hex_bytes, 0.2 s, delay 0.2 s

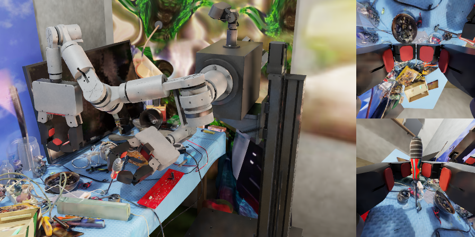R -240 725 1404, -66 9 -75, -67 -52 52, 3. L -435 675 1450, 0 100 0, 93 0 -38, 0. Camera 866, 0 34 94, 100 0 0

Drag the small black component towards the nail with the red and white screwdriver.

7FD80A7E2800800800FFD800800800800800800FFF
